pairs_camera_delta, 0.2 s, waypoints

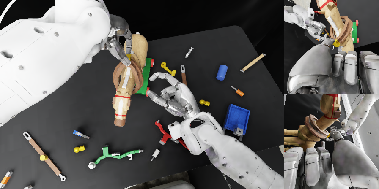R 26 -24 550, -96 -25 -12, -15 83 -53, 38, tips -43 -77 196, -39 -123 196, -18 -80 94, 2 -81 88, 23 -81 82. L -41 -103 518, 19 57 80, -8 -80 59, 27, tips -40 82 194, -40 119 195, -17 77 97, 3 78 91, 24 78 85. Camera 727, 0 -34 -94

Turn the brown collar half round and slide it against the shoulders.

R: position x=+0 y=+0 z=+0 rotation rx=+0.2 ry=+0.4 rz=-0.1 grip=+3 thumb thumb_x=+0 thumb_y=+0 thumb_z=+0 index index_x=+0 index_y=+1 index_z=+0 | L: position x=+2 y=-4 z=+5 rotation rx=-0.1 ry=-0.1 rz=+0.1 grip=-27 thumb thumb_x=+0 thumb_y=+0 thumb_z=+0 index index_x=+0 index_y=+0 index_z=+0
